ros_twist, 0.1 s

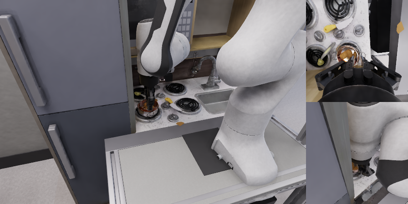R 287 207 152, 3 0 -100, -99 12 -3, 23. Camera -308 359 588, 79 -22 -57, -27 -96 0

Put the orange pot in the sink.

twist: {linear: {x: 0.000, y: 0.003, z: 0.001}, angular: {x: 0.00, y: 0.00, z: 0.00}}
gripper: {position: 0.023}
